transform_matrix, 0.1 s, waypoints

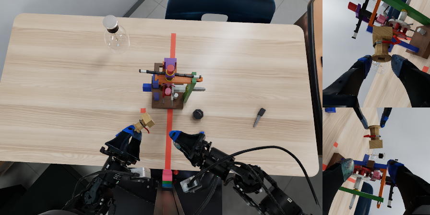R 184 -12 216, 45 85 -29, 21 22 95, 52. L 202 92 191, 91 -41 -3, -19 -35 -92, 30. Camera 143 19 762, 22 1 -98, 6 -100 0
right matrix: -0.870 0.211 0.446 0.184 0.487 0.219 0.846 -0.012 0.081 0.953 -0.293 0.216; gripper: 0.052
left matrix: -0.365 -0.187 0.912 0.202 -0.841 -0.354 -0.409 0.092 0.399 -0.916 -0.028 0.191; gripper: 0.030

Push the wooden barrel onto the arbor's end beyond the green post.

right matrix: -0.877 0.182 0.445 0.194 0.477 0.218 0.851 0.015 0.058 0.959 -0.278 0.217; gripper: 0.051
left matrix: -0.456 -0.164 0.875 0.178 -0.841 -0.241 -0.484 0.077 0.291 -0.956 -0.028 0.204; gripper: 0.000
